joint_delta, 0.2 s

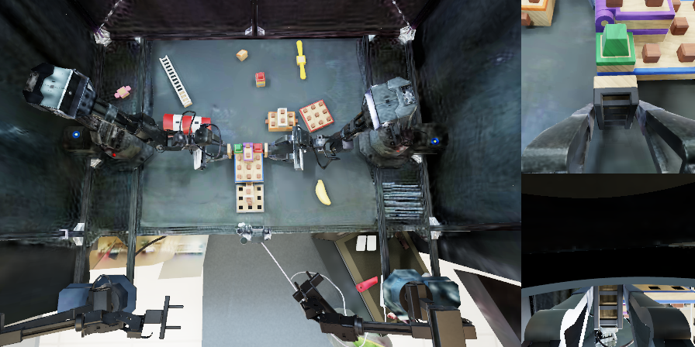R joints 10 24 60 9 -70 2, -43 -52 43, -2 97 -24, -100 -1 5, 31. L joints -13 1 65 -18 -34 4, -44 107 53, -3 -84 -53, -100 -2 8, 31. Camera -310 -5 1035, 19 -1 -98, -1 -100 1

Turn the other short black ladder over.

R500498500501498501489 L492511489479497526489
